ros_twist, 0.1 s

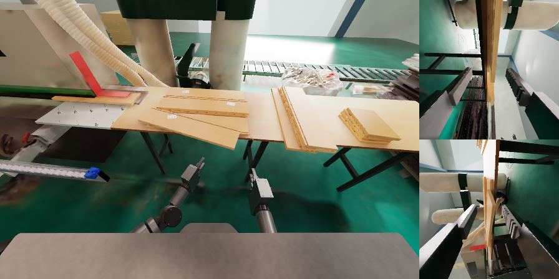R 369 -195 81, 98 -3 -17, -17 1 -99, 34. L 475 35 10, 88 -48 0, 1 0 100, 46. Base. Camera 84 2 630, 67 -1 -74, 0 -100 1

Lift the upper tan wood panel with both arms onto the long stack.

right_twist: {linear: {x: 0.000, y: 0.000, z: 0.000}, angular: {x: 0.00, y: 0.00, z: 0.00}}
right_gripper: {position: 0.033}
left_twist: {linear: {x: 0.000, y: 0.000, z: 0.000}, angular: {x: 0.00, y: 0.00, z: 0.00}}
left_gripper: {position: 0.045}
cmd_vel: {linear: {x: 0.042, y: 0.030}, angular: {z: 0.05}}
